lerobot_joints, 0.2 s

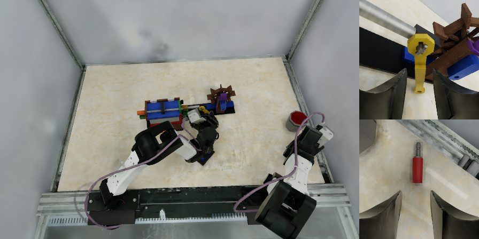R joints -37 48 16 -11 13 13, 175 -472 49, 44 -60 -66, -82 -57 -3, 41. L joints -63 135 67 62 -63 -42, 362 -96 62, 100 -1 -4, 2 -80 60, 36. Camera -194 7 963, 51 2 -86, -2 -100 -4
{"right_j1.pos": -36.6, "right_j2.pos": 48.0, "right_j3.pos": 15.9, "right_j4.pos": -10.6, "right_j5.pos": 12.6, "right_j6.pos": 12.9, "right_grip.pos": 45, "left_j1.pos": -63.4, "left_j2.pos": 135.1, "left_j3.pos": 67.1, "left_j4.pos": 62.2, "left_j5.pos": -62.7, "left_j6.pos": -41.7, "left_grip.pos": 39}

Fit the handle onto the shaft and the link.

{"right_j1.pos": -37.0, "right_j2.pos": 49.6, "right_j3.pos": 15.8, "right_j4.pos": -9.2, "right_j5.pos": 12.4, "right_j6.pos": 12.6, "right_grip.pos": 44, "left_j1.pos": -63.4, "left_j2.pos": 135.1, "left_j3.pos": 67.1, "left_j4.pos": 62.2, "left_j5.pos": -62.7, "left_j6.pos": -41.7, "left_grip.pos": 28}
